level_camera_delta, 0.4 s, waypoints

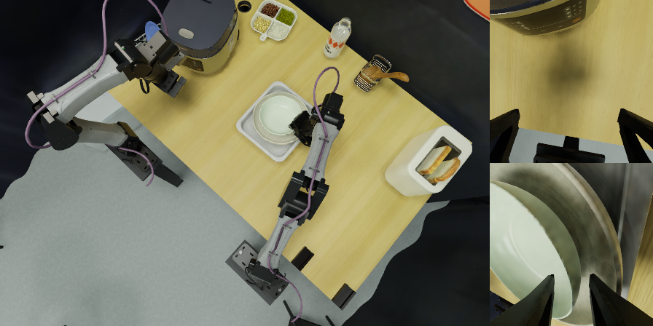R 177 1009 340, -37 90 25, 60 43 -67, 32. L -246 870 464, 10 94 32, 80 11 -59, 89. Camera 1072, 0 98 21, 100 0 0

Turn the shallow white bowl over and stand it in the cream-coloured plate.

R534431443498507484538 L500500500500500500499
